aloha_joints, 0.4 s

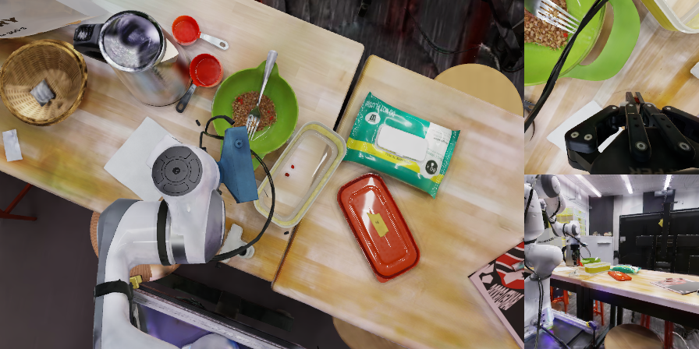R joints 23 -11 -4 -137 -2 126 -100, 441 150 67, 0 0 -100, -87 -49 1, 7. Camera 456 36 991, 4 1 -100, 34 -94 0
[0.395, -0.192, -0.066, -2.398, -0.027, 2.201, -1.737, 0.08]

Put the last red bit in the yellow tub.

[0.289, -0.149, -0.177, -2.197, -0.031, 2.045, -1.668, 0.00]
